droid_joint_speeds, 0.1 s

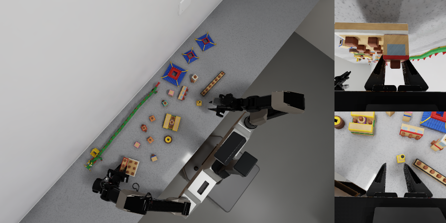R joints 31 74 -28 -8 -6 -2, 258 -201 154, 61 35 -71, 50 -87 0, 37. L joints 25 131 -99 53 -47 -90, 410 417 81, 26 -59 -77, 91 42 -1, 31. Camera 294 142 1303, 11 -12 -99, -75 -67 0

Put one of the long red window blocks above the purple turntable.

[0.00, 0.00, 0.00, 0.00, 0.00, 0.00, 0.64, -0.14, 0.00, -0.20, 0.32, 0.18, 0.36, 1.00]
